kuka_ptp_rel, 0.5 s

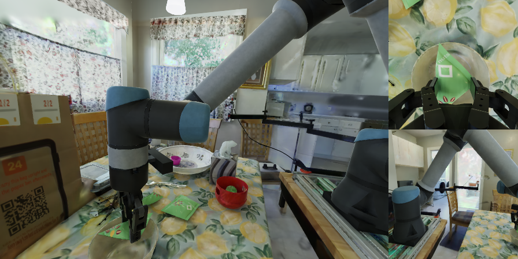R joints -176 -56 102 -137 -90 135, 598 175 99, 0 0 -100, -75 66 0, 48. Camera 426 452 395, 15 -97 -21, -98 -16 7

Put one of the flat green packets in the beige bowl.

PTP_REL {A1 0.13, A2 1.91, A3 0.10, A4 -2.01, A5 0.00, A6 0.12}
GRIP(36.2)
